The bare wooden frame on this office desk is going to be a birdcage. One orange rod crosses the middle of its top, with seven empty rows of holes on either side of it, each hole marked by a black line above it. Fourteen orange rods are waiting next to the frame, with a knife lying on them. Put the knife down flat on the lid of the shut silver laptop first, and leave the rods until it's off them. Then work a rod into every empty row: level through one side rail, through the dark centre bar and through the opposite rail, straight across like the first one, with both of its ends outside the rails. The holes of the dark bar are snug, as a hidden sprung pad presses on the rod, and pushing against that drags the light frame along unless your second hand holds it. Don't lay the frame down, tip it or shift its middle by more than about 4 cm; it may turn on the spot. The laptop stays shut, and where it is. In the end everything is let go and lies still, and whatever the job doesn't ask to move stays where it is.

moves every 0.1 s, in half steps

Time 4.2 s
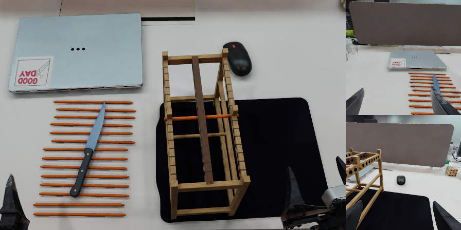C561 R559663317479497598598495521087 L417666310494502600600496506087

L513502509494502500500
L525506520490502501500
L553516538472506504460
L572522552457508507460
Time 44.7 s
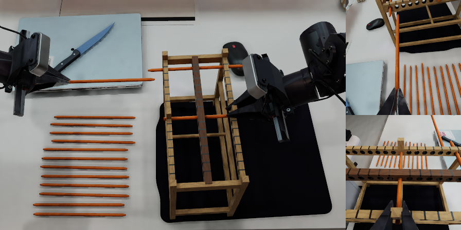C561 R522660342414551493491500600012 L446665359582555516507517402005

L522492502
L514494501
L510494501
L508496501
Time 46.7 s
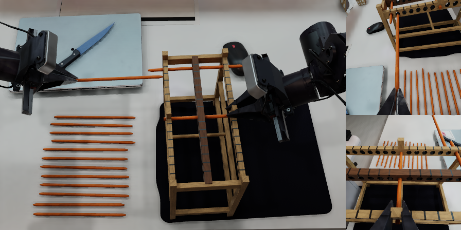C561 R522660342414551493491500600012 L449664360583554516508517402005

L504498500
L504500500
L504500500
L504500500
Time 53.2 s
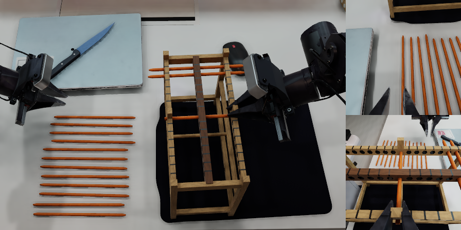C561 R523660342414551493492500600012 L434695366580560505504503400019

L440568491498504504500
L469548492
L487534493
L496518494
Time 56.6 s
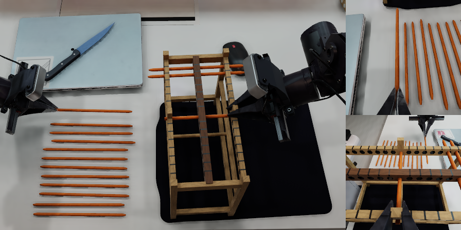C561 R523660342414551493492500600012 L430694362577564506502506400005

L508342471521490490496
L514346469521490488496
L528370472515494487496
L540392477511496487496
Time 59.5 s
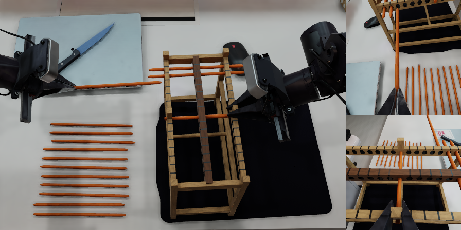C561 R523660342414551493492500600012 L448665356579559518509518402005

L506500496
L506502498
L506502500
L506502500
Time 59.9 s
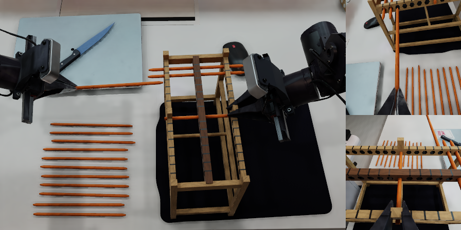C561 R523660342414551493492500600012 L449665356579559518509518402005

L506502498
L506500498
L504500500
L506502500
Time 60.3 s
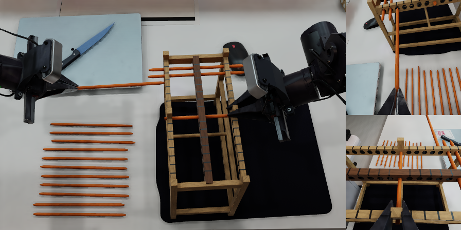C561 R523660342414551493492500600012 L450665356579558518509517402005

L506502500
L506502500
L504502500
L504502498
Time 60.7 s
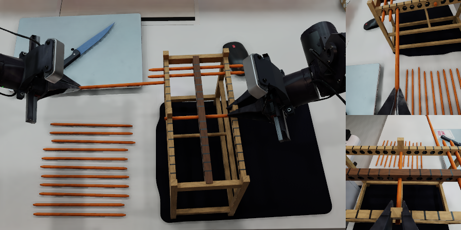C561 R523660342414551493492500600012 L451665356579558518509518402005

hold
hold
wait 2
L514500503
L526500504500502502496
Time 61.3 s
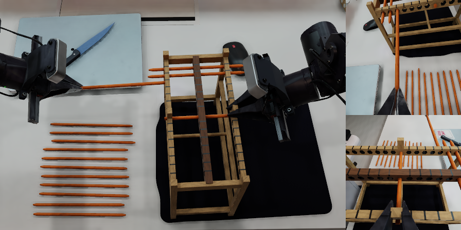C561 R523660342414551493492500600012 L452664356579558517509517402005

L542498507500502504496
L548496508500502506496
L550498508
L544500507
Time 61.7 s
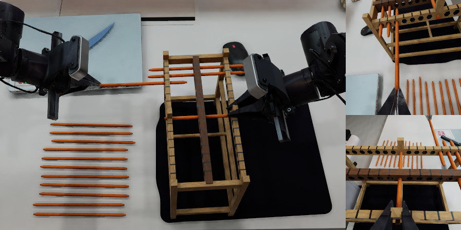C561 R523660342414551493492500600012 L461664357579560516507518402005

L540502505
L538502505
L540502505
L546502506
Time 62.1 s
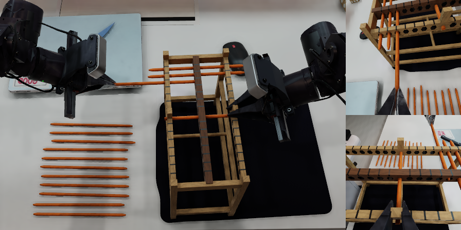C561 R523660342414551493492500600012 L469664357578560516507517402005

L556502506
L560502507
L560502507
L560504507
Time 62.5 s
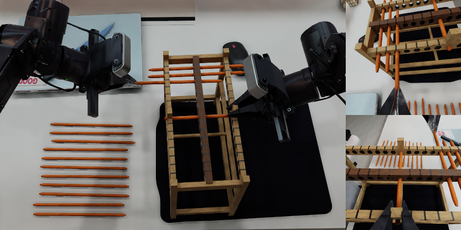C561 R523660342414551493492500600012 L479663358578561516507517402005

L560506507
L560504507
L554500506
L542500505
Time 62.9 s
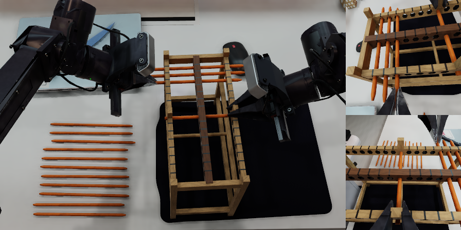C561 R523660342414551493492500600012 L488664359577561516508517402005

L524502506
L512502505
L506502504
L506502504
L506502504
L506502504
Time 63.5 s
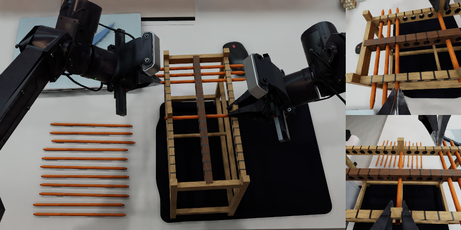C561 R523660342414551493492500600012 L490664359578561516507517402005

L506502502
hold
hold
hold
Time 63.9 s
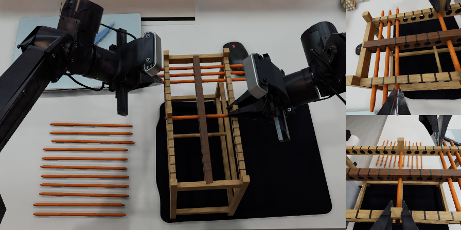C561 R523660342414551493492500600012 L490664359578561516507517402005

hold
L500500500500500502514
L498500502500500500507
hold
L494502502
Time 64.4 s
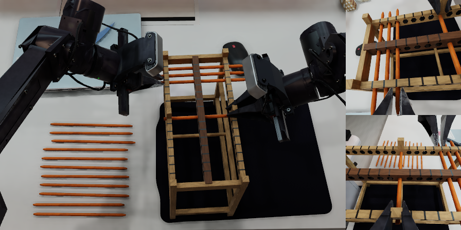C561 R523660342414551493492500600012 L491664359578561516507518402012

L496502500
hold
hold
L482500499
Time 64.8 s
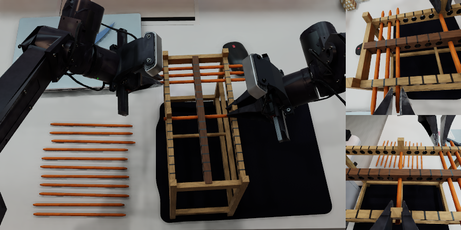C561 R523660342414551493492500600012 L490664359578561516507517402012

L468498498
L438504495
L414510493498502500500
L392532494492504497508
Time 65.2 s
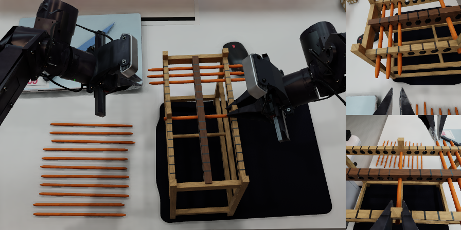C561 R523660342414551493492500600012 L477667360577561516508516402013

L384552491486508495508
L382570493482510495500
L384574491480512494500
L390570491483512493500
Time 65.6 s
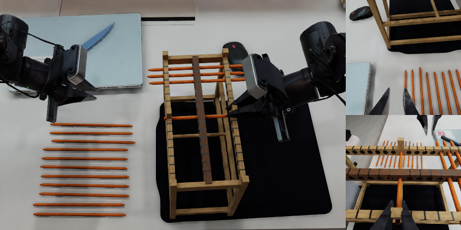C561 R523660342414551493492500600012 L453680360579561507505506400019

L392572490483510493500
L399576488487508493500
L402576490492508495500
L424570492496506496500
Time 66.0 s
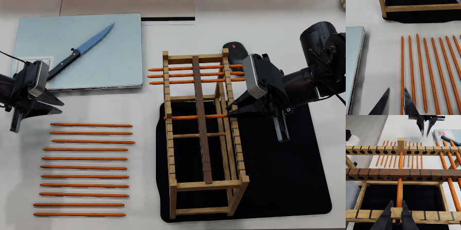C561 R523660342414551493492500600012 L433695361581558502502499400019

L440564491
L469544492
L489532491
L501512492
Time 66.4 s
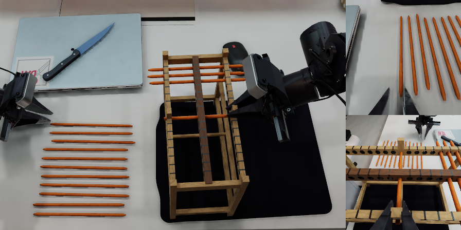C561 R523660342414551493492500600012 L426703360582558501501500400019

L500506494
L503502492
L503502492
L503500492
L503500492
L502500494
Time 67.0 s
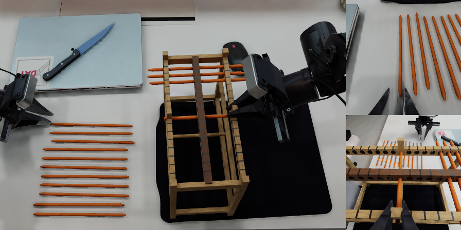C561 R523660342414551493492500600012 L426704360582558501501499400019

L500500494
hold
hold
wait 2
L506508500500500500495
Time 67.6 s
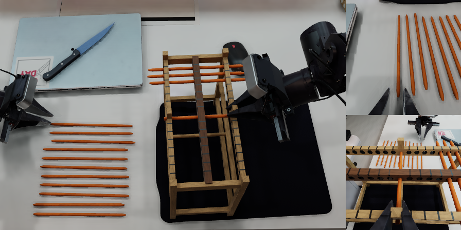C561 R523660342414551493492500600012 L426704359582557500501498400018

L512514501500500500495
L516524503
L518528505
L511522507
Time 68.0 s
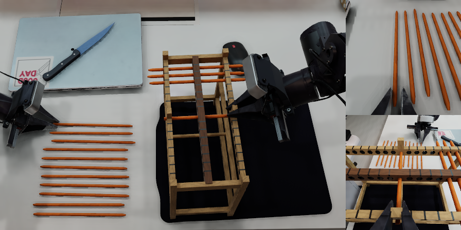C561 R523660342414551493492500600012 L429708359582557499500498400014

L505518508
L500516504
L498516502502502506500
L496516502501502508486
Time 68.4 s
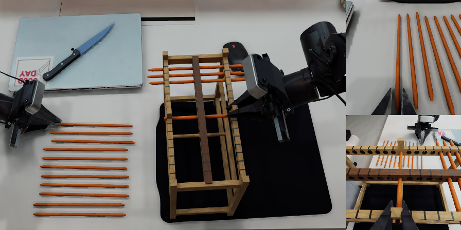C561 R523660342414551493492500600012 L430709360584555501502499400010

L496516500501502508486
L496516496497502508500
L494516496497504508500
L496514496497504508500
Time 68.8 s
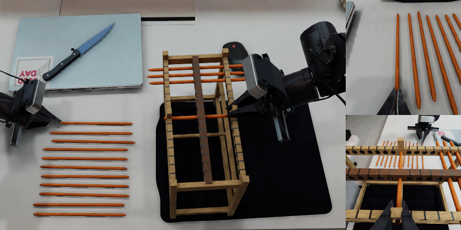C561 R523660342414551493492500600012 L430709360583555501502500400005

L496500496498502506496
L494484496498502506496
L495444492504500506496
L497404490508498503496
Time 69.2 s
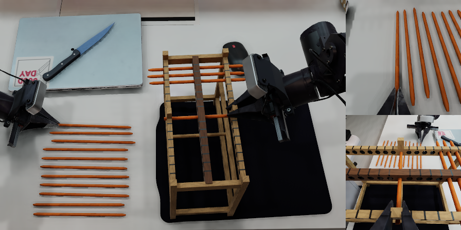C561 R523660342414551493492500600012 L429706358580561499499499400005

L505360488519492493496
L511340483523488488496
L516336479525486486496
L522340480525488484496
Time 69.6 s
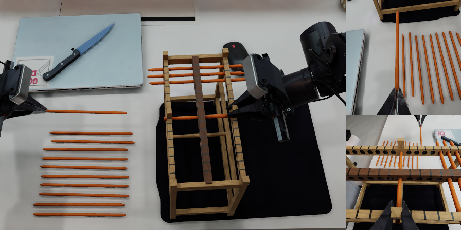C561 R523660342414551493492500600012 L430682354578562509503511401005

L537368483519490483496
L547390486513494483496
L558428497507496485496
L568454503505498484496
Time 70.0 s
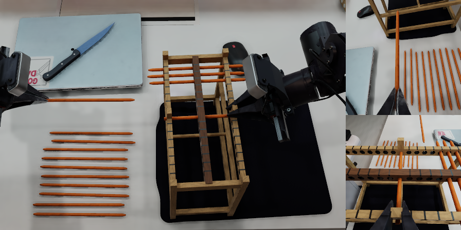C561 R523660342414551493492500600012 L436668351578561514505516401005

L570468507505496484496
L567470509505496484496
L551466510507498485496
L537468509505500486496
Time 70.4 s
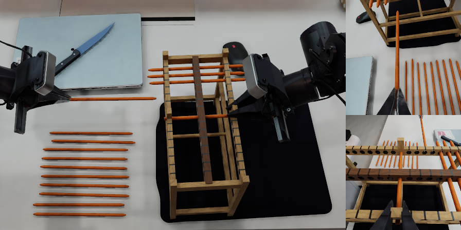C561 R523660342414551493492500600012 L446668352578561515506516401005

L526470504505500486496
L520470504505500486496
L516470501505500486496
L514468501505500486496
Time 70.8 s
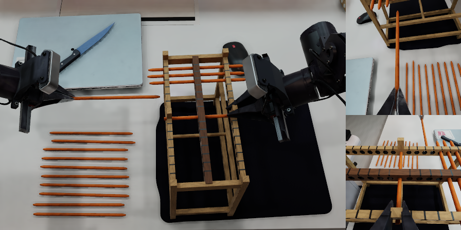C561 R523660342414551493492500600012 L447669352578561515507516402005

L512468501505500486496
L510470501505500486496
L512470499505502486496
L512470499505502486496
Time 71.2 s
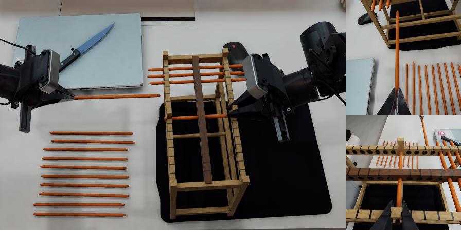C561 R523660342414551493492500600012 L448668352579560516508516402005

L510472501505502488496
L506480500503500492496
L504490498
L502496498
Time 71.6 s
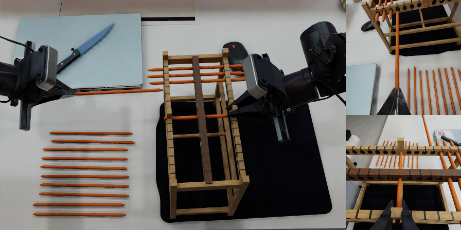C561 R523660342414551493492500600012 L449665352581556517508518402005

hold
hold
hold
L502500500
L502500500
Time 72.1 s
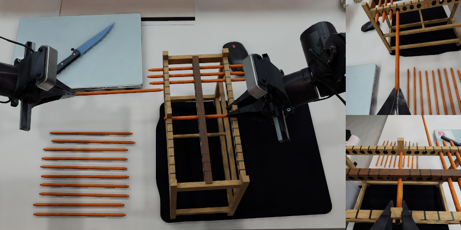C561 R523660342414551493492500600012 L449665352581556517508517402005

L504500500
L504500500
L506500500
L506500498
